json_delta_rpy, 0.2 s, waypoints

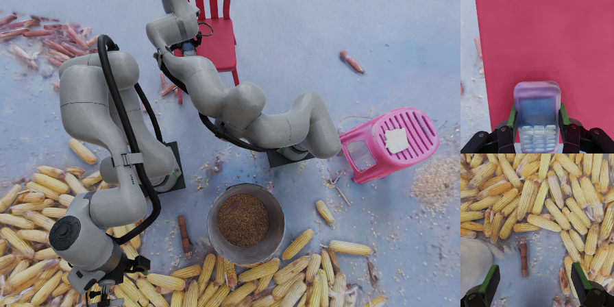R 346 -390 516, 47 2 -88, -2 -100 -3, 91. L -517 -68 309, 0 2 -100, 6 100 2, 53. Camera 220 -47 1388, -20 5 -98, 23 97 0

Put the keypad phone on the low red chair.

{"right": {"position": {"x": 0.0, "y": 0.0, "z": 0.1}}, "left": {"position": {"x": -11.2, "y": 1.5, "z": -14.1}, "rotation": {"roll": -1.1, "pitch": 0.3, "yaw": 1.1}, "grip": 0.14}}
